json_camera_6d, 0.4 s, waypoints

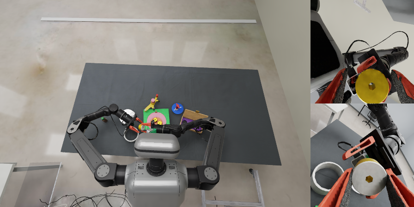R -85 163 973, -96 -6 26, -1 -97 -26, 41. L -102 167 985, 83 54 -11, 51 -68 52, 59. Camera 1225, 0 -37 -93
{"right": {"position": [-0.085, 0.163, 0.973], "rotation": [-0.271, 0.250, -0.930, -0.006, -0.966, -0.258], "gripper": 0.041}, "left": {"position": [-0.102, 0.167, 0.985], "rotation": [-0.209, 0.493, 0.845, 0.511, -0.682, 0.524], "gripper": 0.059}}

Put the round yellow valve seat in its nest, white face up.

{"right": {"position": [-0.085, 0.164, 0.971], "rotation": [-0.263, 0.253, -0.931, -0.008, -0.966, -0.260], "gripper": 0.034}, "left": {"position": [-0.098, 0.183, 1.031], "rotation": [-0.401, 0.107, 0.910, 0.681, -0.629, 0.374], "gripper": 0.060}}
